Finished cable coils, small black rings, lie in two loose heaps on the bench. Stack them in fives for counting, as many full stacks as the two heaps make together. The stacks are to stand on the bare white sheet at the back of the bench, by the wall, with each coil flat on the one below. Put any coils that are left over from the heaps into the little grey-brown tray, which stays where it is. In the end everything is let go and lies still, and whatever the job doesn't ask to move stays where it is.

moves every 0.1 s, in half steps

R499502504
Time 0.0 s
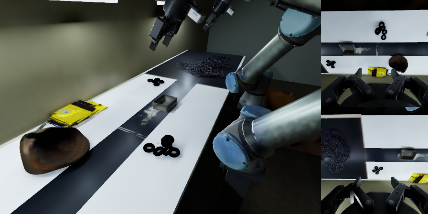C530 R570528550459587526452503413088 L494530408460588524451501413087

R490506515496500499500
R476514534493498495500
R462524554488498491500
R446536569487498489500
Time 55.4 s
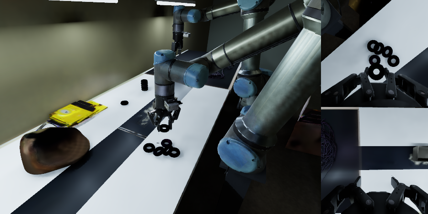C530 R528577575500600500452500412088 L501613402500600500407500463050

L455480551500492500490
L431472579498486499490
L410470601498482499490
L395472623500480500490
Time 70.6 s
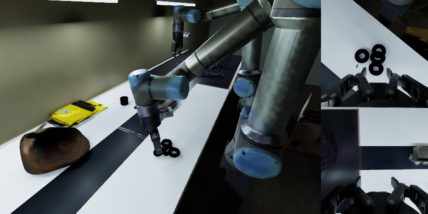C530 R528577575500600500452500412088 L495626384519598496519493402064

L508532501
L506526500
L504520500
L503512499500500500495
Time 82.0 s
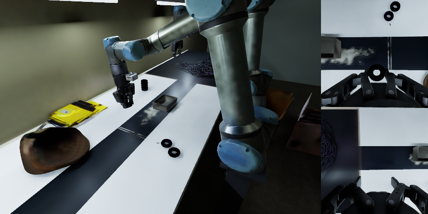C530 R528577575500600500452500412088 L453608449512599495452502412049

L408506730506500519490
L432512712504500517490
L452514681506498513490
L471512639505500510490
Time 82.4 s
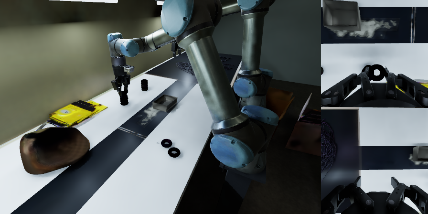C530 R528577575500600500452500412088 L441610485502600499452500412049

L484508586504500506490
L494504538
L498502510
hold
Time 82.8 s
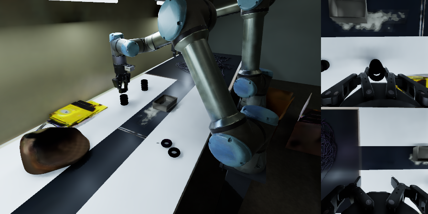C530 R528577575500600500452500412088 L440611493500600500452500412049

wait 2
L502514501
L502526501
L500522500
L500514500
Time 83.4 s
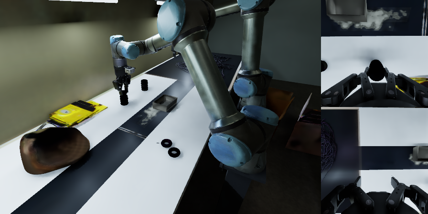C530 R528577575500600500452500412088 L440614493500600500452500412049

L500512500
L500510500500500500515
L500508500500500500515
L500502500500500500515
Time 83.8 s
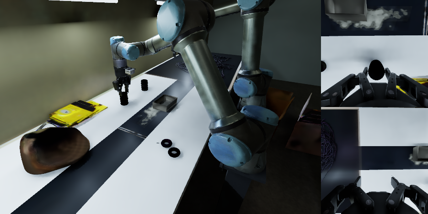C530 R528577575500600500452500412088 L440615493500600500452500412060

L500502500500500500508
L500476500
L500450500
L510422485
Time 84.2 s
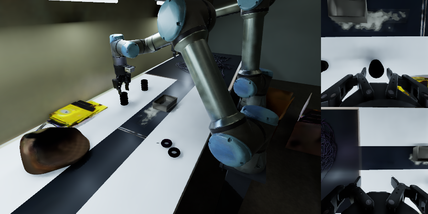C530 R528577575500600500452500412088 L440610493500600500452500412064

L520414471
L518442475
L507474488
hold
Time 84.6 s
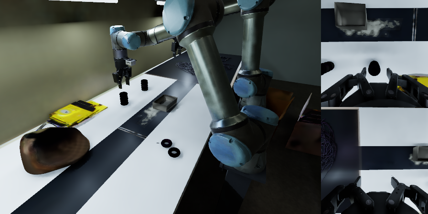C530 R528577575500600500452500412088 L442602489500600500452500412064

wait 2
L500498494
L509498478
L520498454
L531498429
L542502407
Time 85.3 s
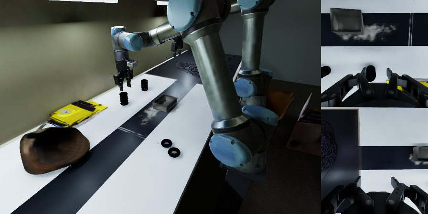C530 R528577575500600500452500412088 L446602480500600500452500412064

L553506388
L566512371
L578516356
L591524346
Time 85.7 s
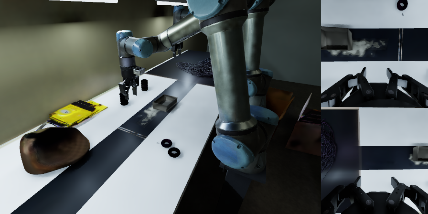C530 R528577575500600500452500412088 L459605456500600500452500412064

L599530341
L607540342
L613544344
L615548349
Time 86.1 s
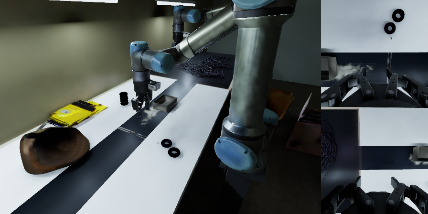C530 R528577575500600500452500412088 L479612427500600500452500412064

L612550358
L606550373
L595548391
L581542411
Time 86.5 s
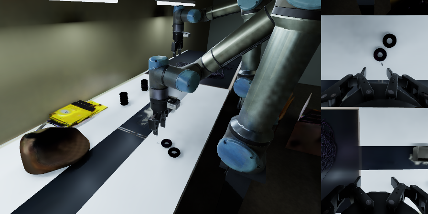C530 R528577575500600500452500412088 L498621405500600500452500412064

L560532433
L536520460
L515508484
L503502497
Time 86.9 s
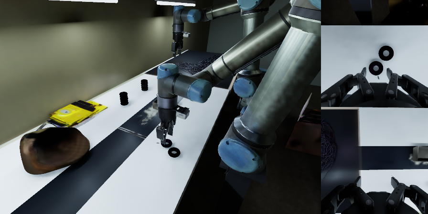C530 R528577575500600500452500412088 L504625398500600500452500412064

hold
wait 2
L500512500
L500524500
L503534499
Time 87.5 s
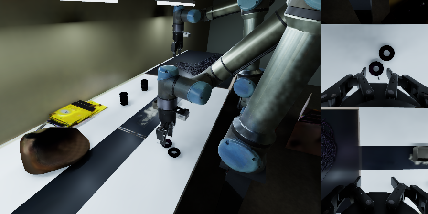C530 R528577575500600500452500412088 L504627398500600500452500412064

L502534501
L502522501
L500516500
L501512498
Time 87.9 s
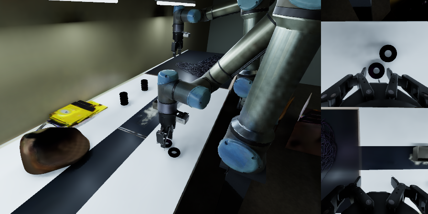C530 R528577575500600500452500412088 L504631398500600500452500412064

L501512498500500500495
L503508499500500500495
L502502501500500500466
L502500501498500499471
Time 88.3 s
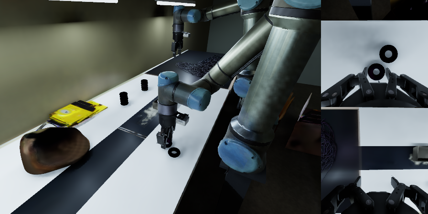C530 R528577575500600500452500412088 L504632398500600500452500412052

L500498500498500499472
L500498500498500499483
L498472499500500500484
L500446500500500500484
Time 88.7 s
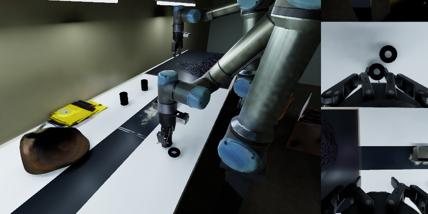C530 R528577575500600500452500412088 L504630398500600499452500412046

L499422519
L501420537
L500446534
L501476515
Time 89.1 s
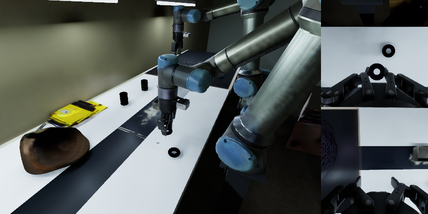C530 R528577575500600500452500412088 L504618402500600500452500412046

hold
hold
L491496522500508500490
L475486583500530500490
L457478670500560500490
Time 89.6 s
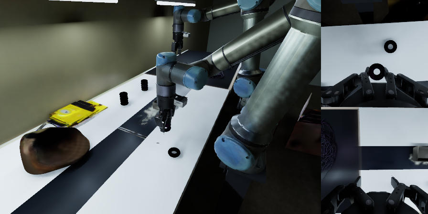C530 R528577575500600500452500412088 L502616411500600500443500418046

L459476754500586500490
L483488808500602500490
L499498710500568500490
L527510711500568500490
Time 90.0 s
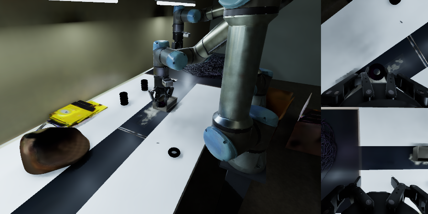C530 R528577575500600500452500412088 L498614456500600500410500457046

L550520716500568500490
L547518696500562500490
L551522641498546499490
L539516590498530499490
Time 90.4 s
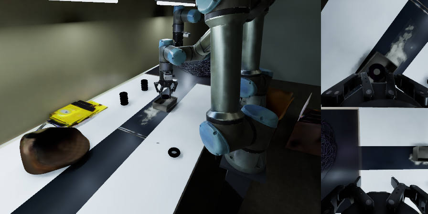C530 R528577575500600500452500412088 L506617487500600500400500490046

L534512579500526500490
L509504516500506500490
hold
hold
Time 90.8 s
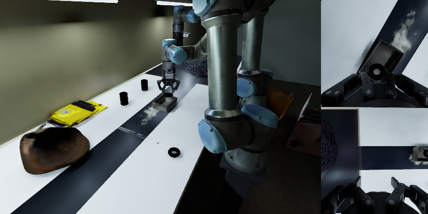C530 R528577575500600500452500412088 L509618493500600500400500497046

hold
L496508505
L493516512
L493526512
L495530507
L497534501
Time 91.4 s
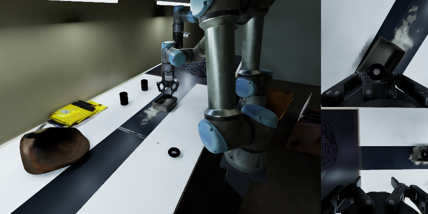C530 R528577575500600500452500412088 L508622495500600500400500497046

L500536500
L500536500
L501536498
L500524500
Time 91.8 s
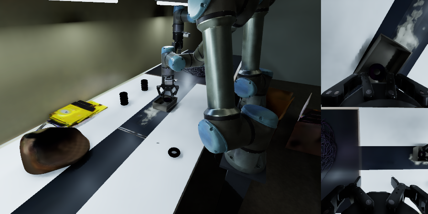C530 R528577575500600500452500412088 L508628495500600500400500497046

L500516500
L500512500
L499510502500500500514
L500508500500500500507
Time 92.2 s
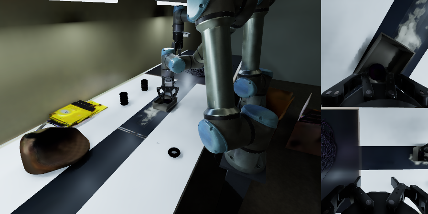C530 R528577575500600500452500412088 L508630495500600500400500497050

L500504500500500500507
hold
L500458500
L500412500
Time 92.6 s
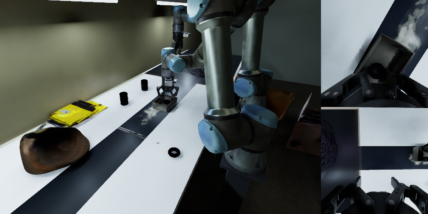C530 R528577575500600500452500412088 L508627495500600500400500497053

L500388483500500500511
L500404466500500500511
L501446470500500500510
L501476487
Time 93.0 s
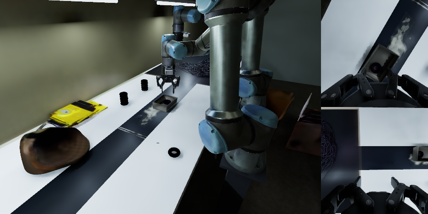C530 R528577575500600500452500412088 L508612491500600500400500497064

hold
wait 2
L492500482500496500500
L472500432500482500500
L448498362500464500500
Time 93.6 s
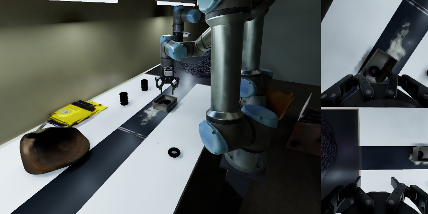C530 R528577575500600500452500412088 L505612483500600499400500491064

L437500294502446501500
L443506245502432501500
L467516211502422501500
L498528202500420500500
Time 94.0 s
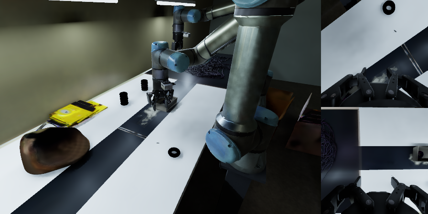C530 R528577575500600500452500412088 L497614437500600500413500450064

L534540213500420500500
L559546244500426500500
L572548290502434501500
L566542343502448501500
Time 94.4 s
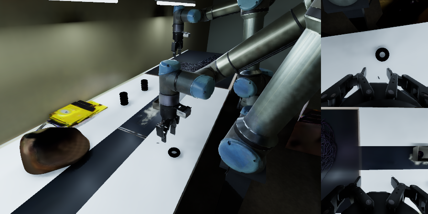C530 R528577575500600500452500412088 L507622392500600500443500418064

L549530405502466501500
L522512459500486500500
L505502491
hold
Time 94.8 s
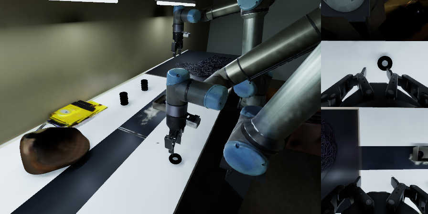C530 R528577575500600500452500412088 L512625384500600500452500412064

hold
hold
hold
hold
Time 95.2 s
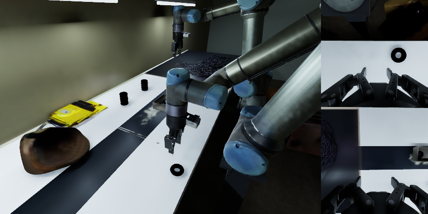C530 R528577575500600500452500412088 L512625384500600500452500412064

hold
hold
L499498487
L496498454
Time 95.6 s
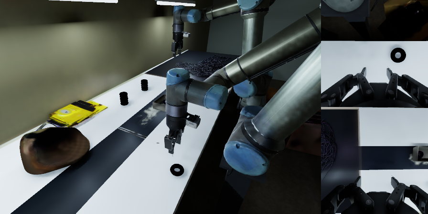C530 R528577575500600500452500412088 L512625382500600500452500412064

L497494411
L503494386
L510492388
L511496421
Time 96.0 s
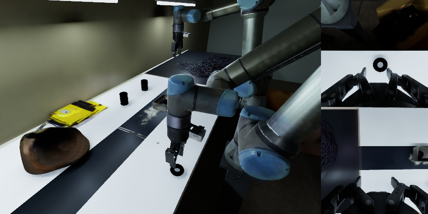C530 R528577575500600500452500412088 L512624364501600500452500412064

L506496462
L501500492
hold
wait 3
L500512500
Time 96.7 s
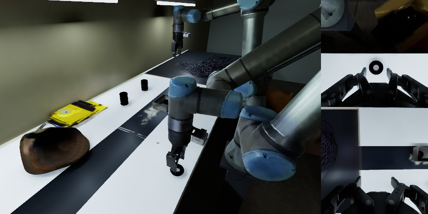C530 R528577575500600500452500412088 L513624361500600500452500412064

L500524500
L501534498
L500534500
L502532501
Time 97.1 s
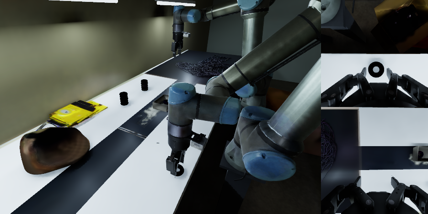C530 R528577575500600500452500412088 L513629361500600500452500412064

L502526501
L503520499
L501510498500500500495
L500506500500500500495
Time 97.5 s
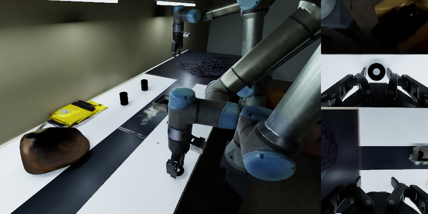C530 R528577575500600500452500412088 L513632361500600500452500412061

L500500500500500500466
L500498500500500500471
L500496500500500500472
L500496500500500500480
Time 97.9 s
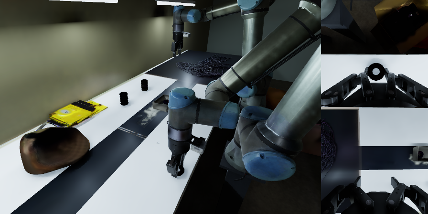C530 R528577575500600500452500412088 L513632361500600500452500412050

L499472502500500500480
L500446500500500500480
L495422519
L495420536
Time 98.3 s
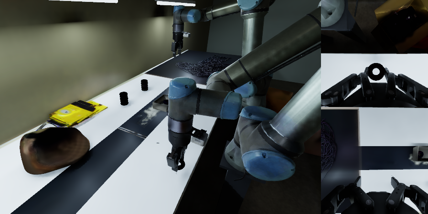C530 R528577575500600500452500412088 L513623363501600500452500412050

L496446533
L499476513
hold
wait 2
L489496511500504500490
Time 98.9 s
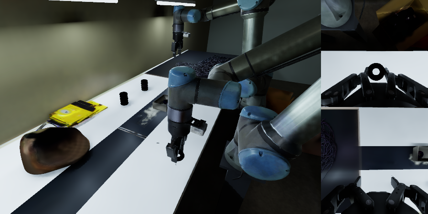C530 R528577575500600500452500412088 L512618366500600500452500412050

L467488543500514500490
L433478592500532500490
L408472647500548500490
L399472699500560500490
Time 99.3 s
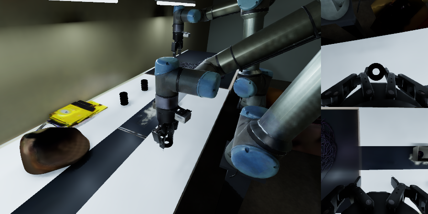C530 R528577575500600500452500412088 L500614384500600500435500424050

L408478747500568500490
L430490786500574500490
L464504807500576500490
L490508700500548500490
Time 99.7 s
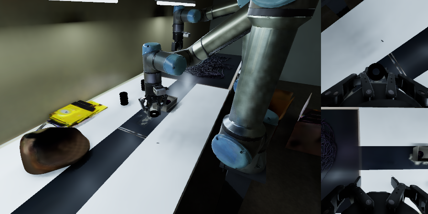C530 R528577575500600500452500412088 L489612434500600500408500460050

L517516697500544500490
L538524703500546500490
L562532759500558500490
L563532693500546500490
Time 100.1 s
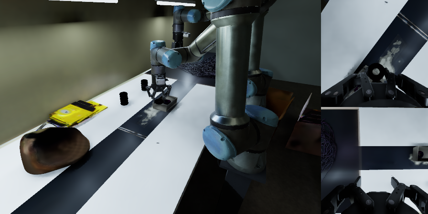C530 R528577575500600500452500412088 L496616471500600500401500488050

L548522621500528500490
L522512553500512500490
L508502514
hold
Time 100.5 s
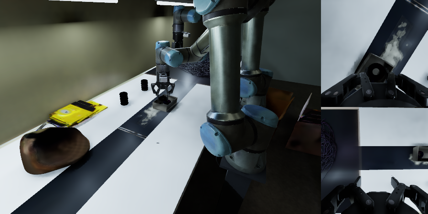C530 R528577575500600500452500412088 L501619482500600499400500497050

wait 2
L498506499
L499512497
L499522497
L499530497
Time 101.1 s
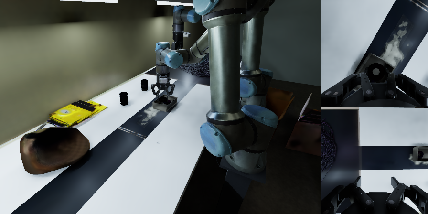C530 R528577575500600500452500412088 L501621482500600500400500497050

L498534499
L498536499
L501536498
L501536498
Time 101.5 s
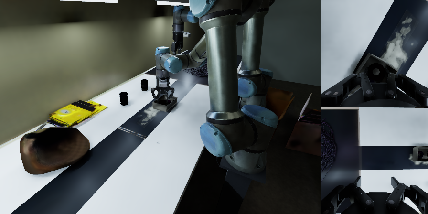C530 R528577575500600500452500412088 L500627482500600500400500497050

L501528498
L500522500
L500512500500500500514
L500508500500500500507
